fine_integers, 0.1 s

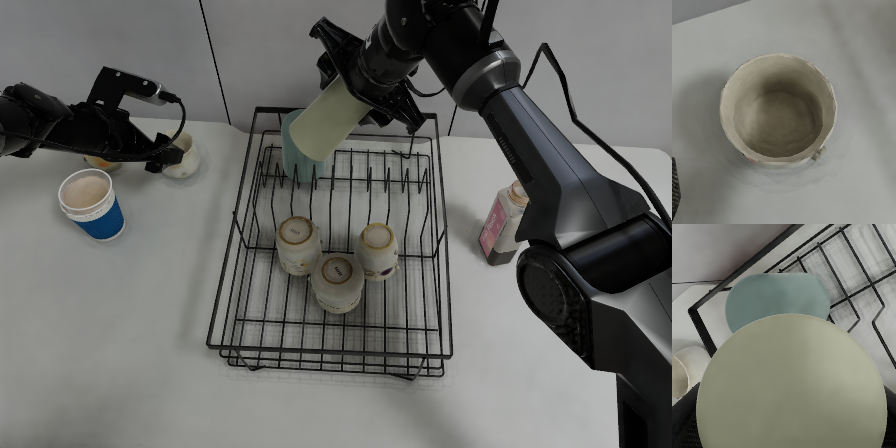R 488 -12 234, 39 33 -86, -44 -75 -48, 59. L 502 291 109, 56 -24 -79, -37 -93 3, 90. Camera 2 -28 686, 55 4 -84, 7 -100 0
48803,-1163,23427,-25599,7593,-3987,5938,50232,29083,10851,27972,-5209,9388,9033

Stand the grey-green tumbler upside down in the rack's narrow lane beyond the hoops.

50546,-4049,23888,-26882,6939,-6630,4794,50923,29544,10650,28172,-5257,9660,9044
